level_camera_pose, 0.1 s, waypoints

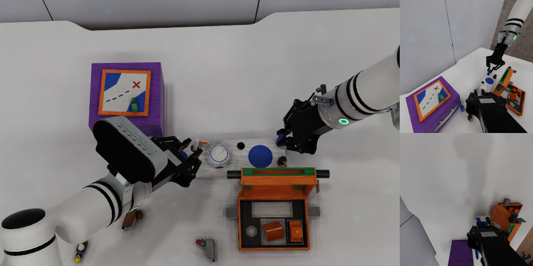R 141 854 273, -42 91 -2, 5 0 -100, 13. L -16 823 242, 52 67 53, 71 1 -70, 20. Camera 931, 0 95 31, 100 0 0
R535713318458591498505500400013 L496706310552567553571501430020

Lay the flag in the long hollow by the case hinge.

R535713318458591498505499400000 L495708312552565556573500432019
